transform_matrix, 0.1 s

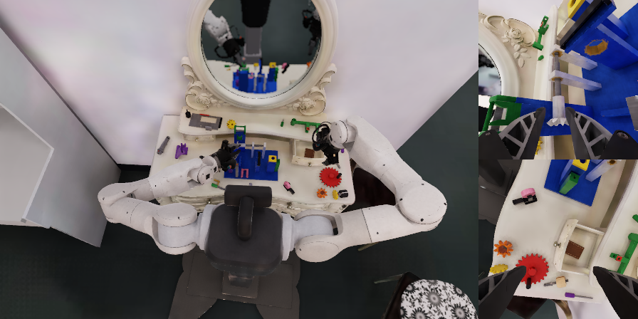R 387 -307 232, 20 10 -98, 94 28 21, 82. L 443 48 135, 68 -59 -43, -52 1 -85, 25. Camera -199 12 1242, 47 2 -88, 6 -100 1
right matrix: -0.296 0.935 0.195 0.387 0.955 0.282 0.097 -0.307 0.035 0.215 -0.976 0.232; gripper: 0.082
left matrix: -0.507 -0.525 0.684 0.443 -0.807 0.009 -0.591 0.048 0.304 -0.851 -0.428 0.135; gripper: 0.025

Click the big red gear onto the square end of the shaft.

right matrix: -0.297 0.935 0.195 0.388 0.954 0.283 0.096 -0.307 0.035 0.214 -0.976 0.232
left matrix: -0.502 -0.530 0.684 0.440 -0.808 0.006 -0.589 0.052 0.308 -0.848 -0.432 0.136; gripper: 0.024
